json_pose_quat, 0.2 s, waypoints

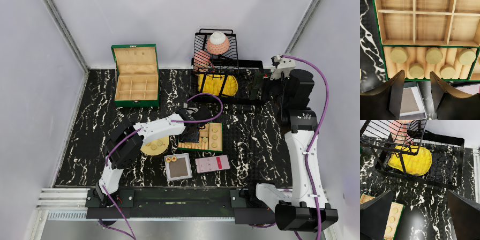R 338 -289 351, 94 17 -31, 17 -99 -2, 84. L 254 -33 50, 35 -3 -94, -7 -100 1, 39. Camera -163 -6 950, 51 1 -86, 0 -100 -1
{"right": {"position": [0.338, -0.289, 0.351], "rotation": [0.057, -0.808, -0.064, -0.583], "gripper": 0.084}, "left": {"position": [0.254, -0.033, 0.050], "rotation": [0.012, 0.984, -0.033, 0.177], "gripper": 0.039}}

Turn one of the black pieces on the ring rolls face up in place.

{"left": {"position": [0.253, -0.032, 0.040], "rotation": [0.002, 0.985, -0.035, 0.170], "gripper": 0.038}}
